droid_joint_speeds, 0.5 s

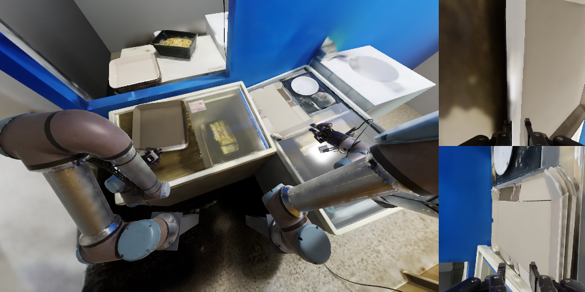R joints 29 -68 127 -155 -23 183, 555 -538 125, 82 41 -39, -32 -24 -92, 30. L joints 98 -47 153 -250 -109 89, 428 413 29, 79 -22 -57, 60 11 80, 17. Camera 99 15 749, 46 2 -89, 2 -100 -1

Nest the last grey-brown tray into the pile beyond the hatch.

[0.00, 0.00, 0.00, 0.00, 0.00, 0.00, 0.66, 0.00, 0.06, -0.03, -0.07, 0.00, 0.00, 0.81]
